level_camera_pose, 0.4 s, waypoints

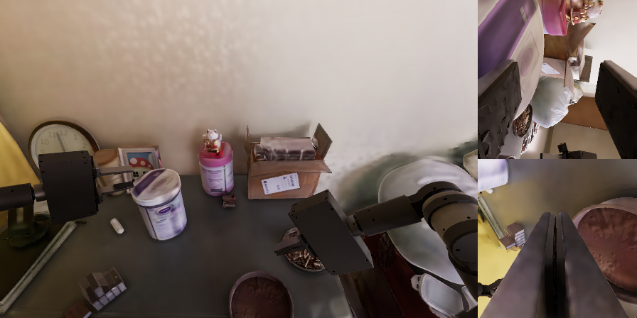R 99 434 277, -73 67 14, 58 71 -40, 0. L -291 345 422, 75 25 61, 19 -97 16, 41. Base. Camera 583, 0 56 83, 100 0 0
R525608319427567514558571460000 L427586356575525561519403516041 B500500500

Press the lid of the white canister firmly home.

L431587358574530560523405519040
